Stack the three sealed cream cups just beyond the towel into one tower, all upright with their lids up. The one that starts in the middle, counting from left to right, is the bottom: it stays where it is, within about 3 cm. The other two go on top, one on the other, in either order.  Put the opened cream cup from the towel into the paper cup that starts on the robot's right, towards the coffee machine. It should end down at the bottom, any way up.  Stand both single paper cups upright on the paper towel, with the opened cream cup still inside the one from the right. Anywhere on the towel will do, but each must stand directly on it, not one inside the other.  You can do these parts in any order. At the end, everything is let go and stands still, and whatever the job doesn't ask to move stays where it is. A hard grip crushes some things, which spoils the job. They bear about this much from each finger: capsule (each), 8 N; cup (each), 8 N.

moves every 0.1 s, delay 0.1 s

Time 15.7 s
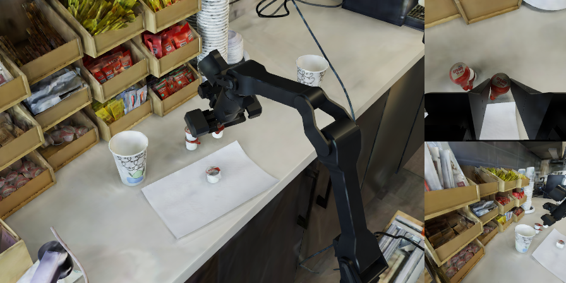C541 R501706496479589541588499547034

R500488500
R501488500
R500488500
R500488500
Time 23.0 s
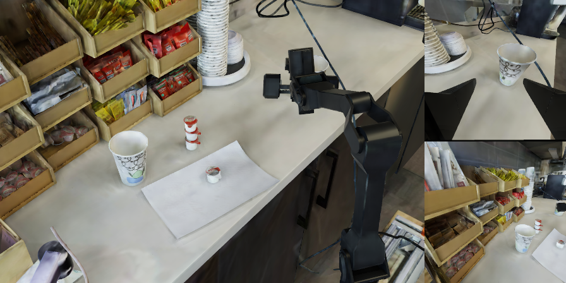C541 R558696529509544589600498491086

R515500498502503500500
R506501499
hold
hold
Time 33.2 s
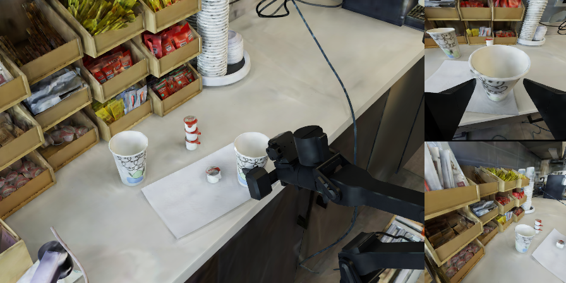C541 R524700458440542568575500566086

hold
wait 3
R502496498
R507488491
R514480484
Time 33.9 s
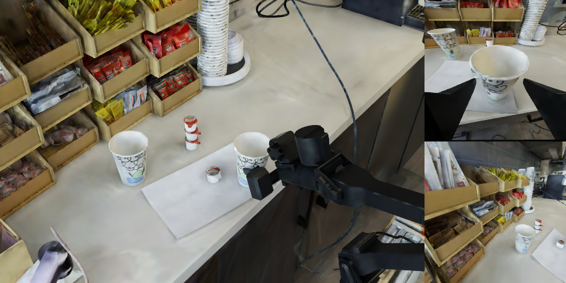C541 R525698457440541568575500566086

R518478479
R518479478
R514487484
R507495493
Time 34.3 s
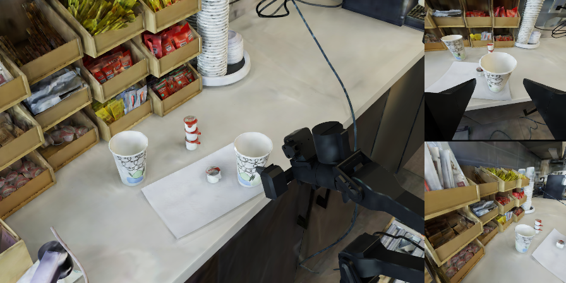C541 R532689449440542568575500566086

R502499499
hold
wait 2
R499499500
R499498501499499499500
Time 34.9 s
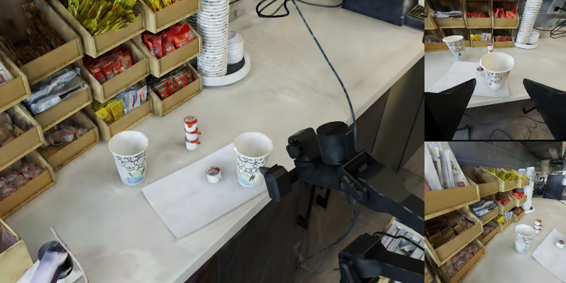C541 R532689449440541569575500566086

R496495501497498497500
R494493503496498493500
R490491503495497491500
R490491506494497490500
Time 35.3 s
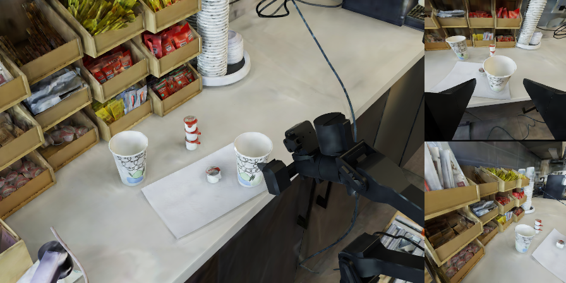C541 R530685450441548565573497568086

R487490507493496489500
R485490508492495487500
R482491508491494486500
R480493510491493485500
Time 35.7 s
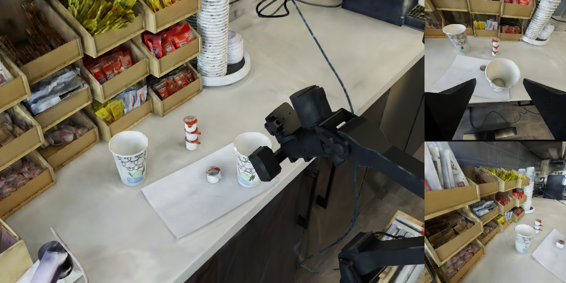C541 R525682453446563556568493573086

R478495511491492485500
R477498511490492485500
R476502510490492485500
R476505510490492484500
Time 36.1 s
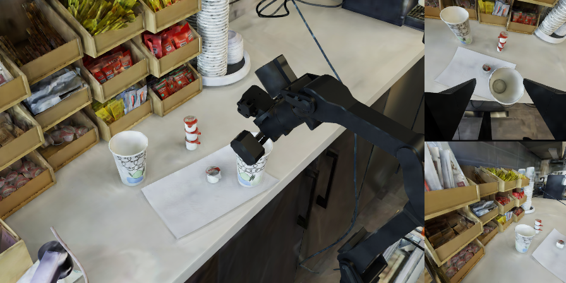C541 R515681458458582539557490582086

R476507510491492485500
R477510509491492485500
R479513508491492486500
R481514506492493487500
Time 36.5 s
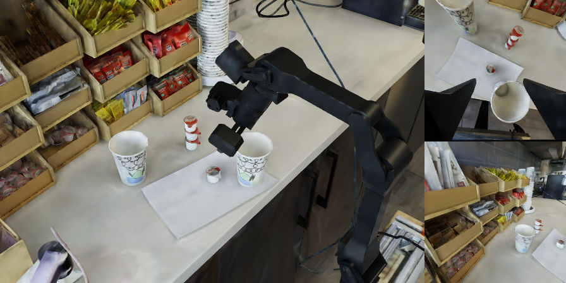C541 R507684461470592525547491588086

R483515504492493489500
R485514503493494490500
R487514502494494491500
R490511501495495493500
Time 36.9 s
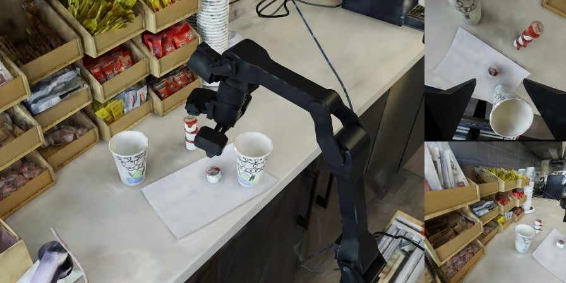C541 R499690463484598512536495593086

R493509500496497495500
R496506500498498497500
R498503500
hold
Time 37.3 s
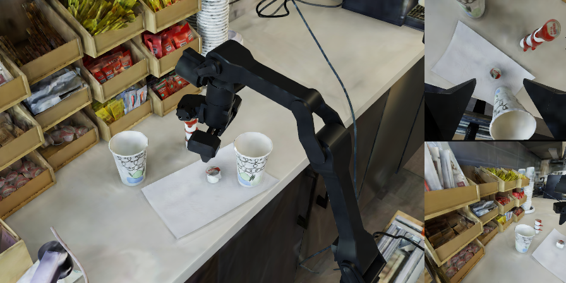C541 R498693463489599508533496594086

hold
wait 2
R499516499497500496500
R500546498491500488500
R502555496489500486500
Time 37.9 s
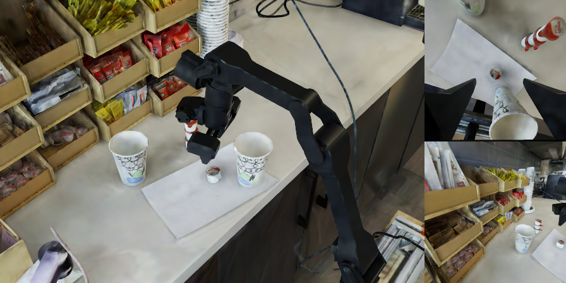C541 R497700462495600503532499595086

R502532497493500492500
R501507499
hold
hold
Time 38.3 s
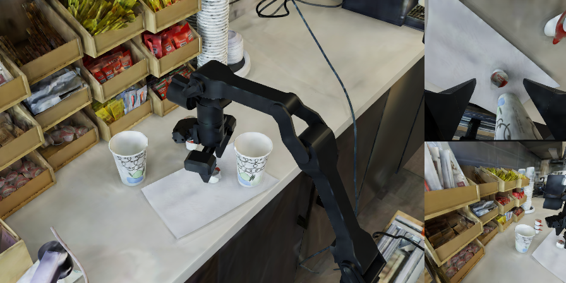C541 R498708462502600497532502595086

hold
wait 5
R500501500500500500460
R499501501500500500460
R499501500500500500473
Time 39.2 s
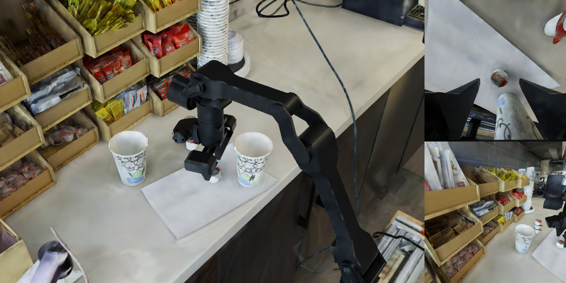C541 R498708462502600497532502595061

R500501501500500500494
R501503500500500500509
R500503501
R500503500
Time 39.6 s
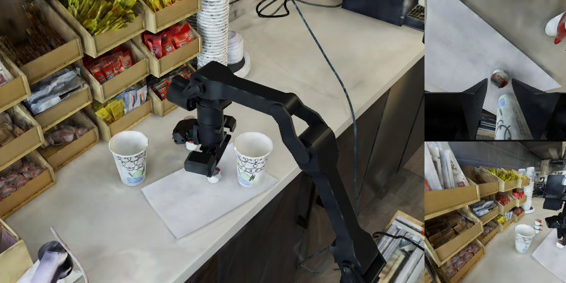C541 R498709462502600497532502595043

R500504500500499499500
R500506500499499499495
R500506500500500500495
R500504500
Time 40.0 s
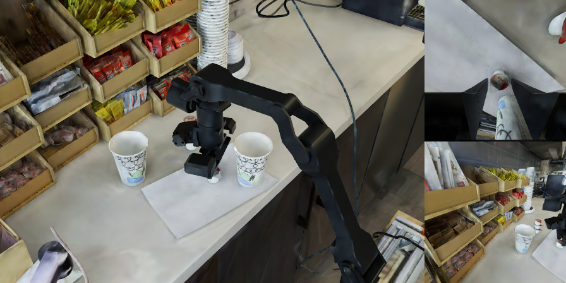C541 R498711461503600496532502595039

R500503500
R500502501
R500502500500500500496
hold
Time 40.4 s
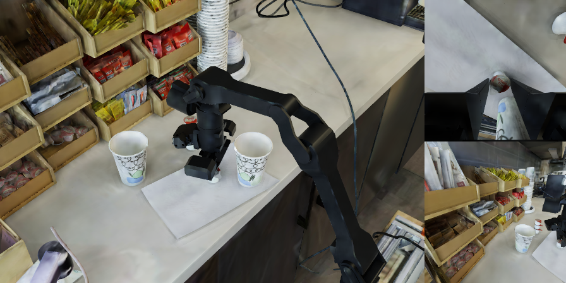C541 R498712461503600497532502595037

hold
hold
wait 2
R500497500
R500494501
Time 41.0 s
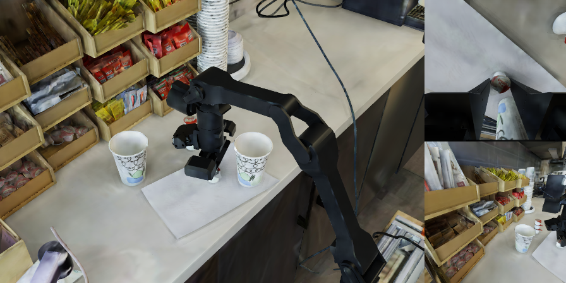C541 R498712462502600497532502595033

R500491500
R500492500
R500491500
R500491500
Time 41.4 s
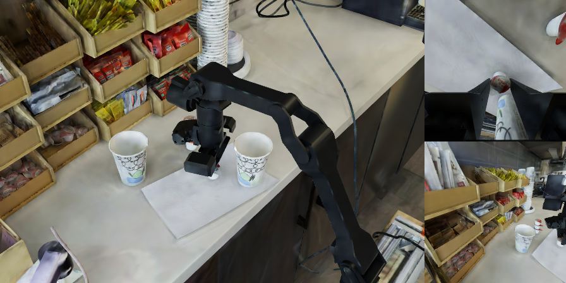C541 R498708462502600497532502595033

R500495500
hold
hold
hold
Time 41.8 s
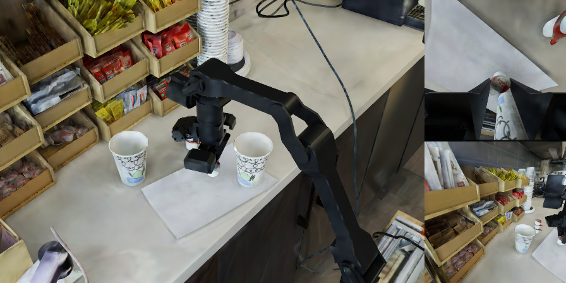C541 R498707462502600497532502595033

R501492500502500502500
R502470499506500508500
R505448496511500513500
R509436492513500516500
R511439490513500515500
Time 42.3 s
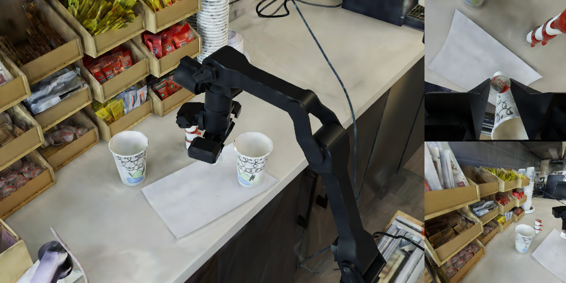C541 R500690460487599509532495594033

R509459492509500510500
R505483497504500504500
R501497499
hold
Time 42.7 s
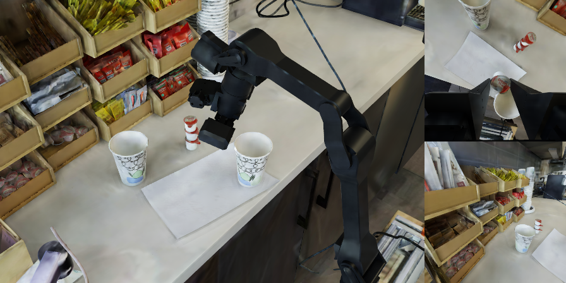C541 R502679458478596517533491594033

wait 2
R520499507501500499500
R556499513503501496500
R565500513503501495500
R536500505
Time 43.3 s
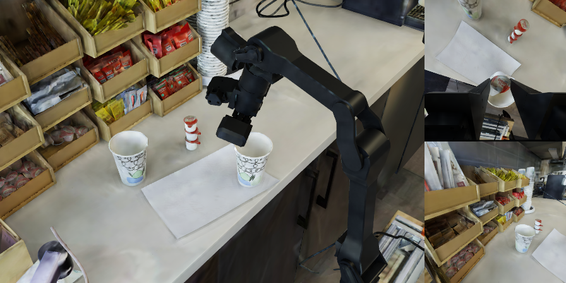C541 R519679463482596520533487593033

R508500500
hold
hold
hold
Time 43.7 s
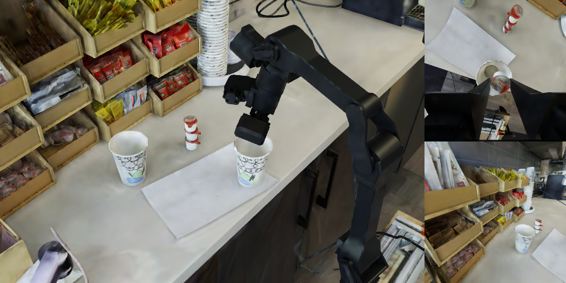C541 R521679462483597520533487594033

R500505499498500499500
R500509499496500497500
R500513499495500496500
R500512499496500497500
R501512499496500497500
R501512499496500497500
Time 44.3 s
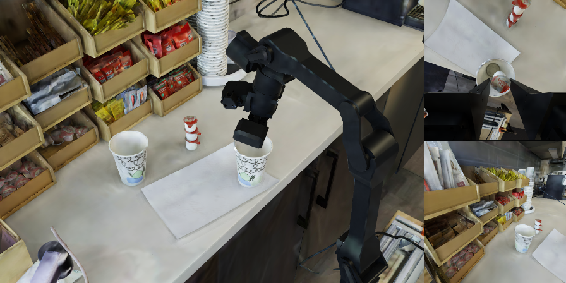C541 R521684462487598514533491594033

R500513499496500497500
R500512499497500497500
R500512499497500497500
R500512499496500497500
